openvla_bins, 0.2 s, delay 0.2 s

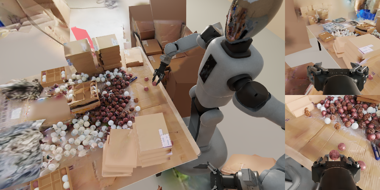R 98 -92 1421, -41 85 33, -75 -52 40, 37. L 211 360 736, -79 24 57, 21 -77 61, 102. Camera 1138, -1 -61 -80

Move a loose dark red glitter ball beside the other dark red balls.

128 137 142 128 129 128 75 128 128 128 128 128 128 255
